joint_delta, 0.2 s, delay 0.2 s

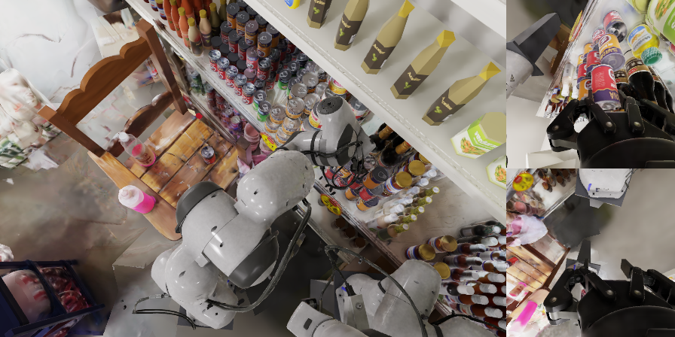R joints 60 -72 31 -158 32 92 -32, -69 -22 456, -2 9 -100, -98 -21 0, 72. L joints -31 14 -12 -114 -43 137 85, 430 -221 361, -14 -55 -82, 99 -15 -7, 56. Camera 72 133 1335, 30 2 -95, 8 -100 0

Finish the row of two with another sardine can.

R500500500500500500500499 L501499499499500496504516
